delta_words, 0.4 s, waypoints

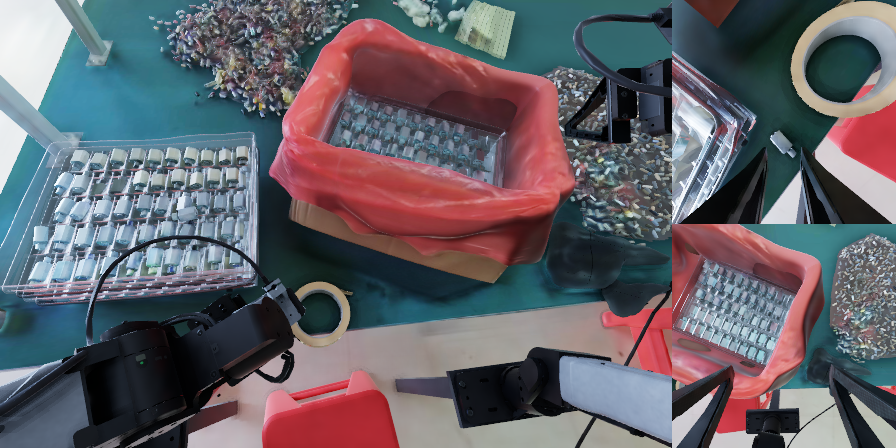R 342 248 266, -4 88 47, 99 0 10, 98. L -101 504 85, 10 89 45, 61 30 -74, 36. Camera 550, 6 89 45, 100 -6 0

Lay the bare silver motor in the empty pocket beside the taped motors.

R right 0 L right 3 up 11 away 4 tipaway 7 ccw 30 tipright 17 open 1
